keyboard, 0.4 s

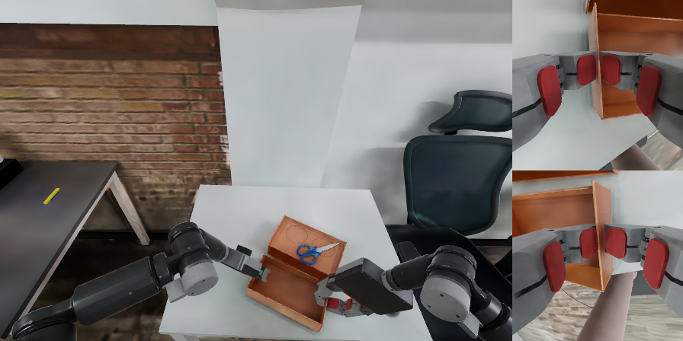R 213 802 275, -36 92 15, 81 39 -44, 7. L 12 800 366, 36 90 23, 83 -20 -51, 6. Base. Camera 845, 1 68 73, 100 -1 0

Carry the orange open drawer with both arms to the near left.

R> a6 r25 s10 x1 L> a5 r24 s9
